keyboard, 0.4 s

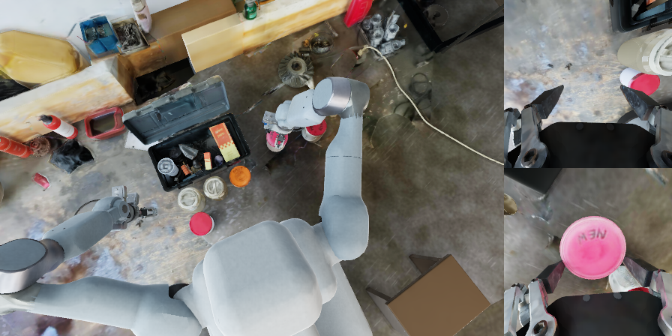R 133 1351 422, 0 100 1, 28 0 96, 97. L -434 1239 60, 0 100 0, 99 0 16, 100. Camera 1476, 0 98 20, 100 0 0

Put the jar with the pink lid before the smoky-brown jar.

R> a12 s52 q16 x26
